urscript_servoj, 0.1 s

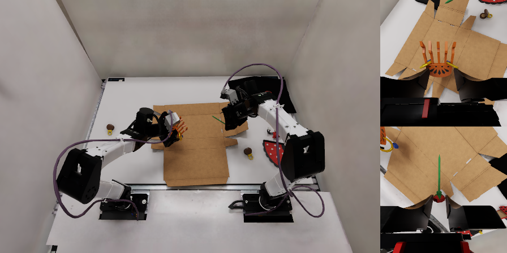R joints 16 89 73 -49 -25 -21, 309 -157 157, 26 50 -83, 69 -69 -20, 31. L joints -24 77 37 5 29 25, 298 94 124, 47 -74 -49, -87 -47 -11, 70. Camera -209 2 946, 54 2 -84, 1 -100 -2
servoj([0.2719, 1.5600, 1.2731, -0.8544, -0.4321, -0.3580]) # right
rq_move(164) # right
servoj([-0.4104, 1.3355, 0.6537, 0.0818, 0.5090, 0.4423]) # left
rq_move(49) # left

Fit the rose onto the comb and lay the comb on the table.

servoj([0.3555, 1.4787, 1.2196, -0.8671, -0.3951, -0.2436]) # right
rq_move(255) # right
servoj([-0.4444, 1.3447, 0.6338, 0.2376, 0.3903, 0.3448]) # left
rq_move(172) # left
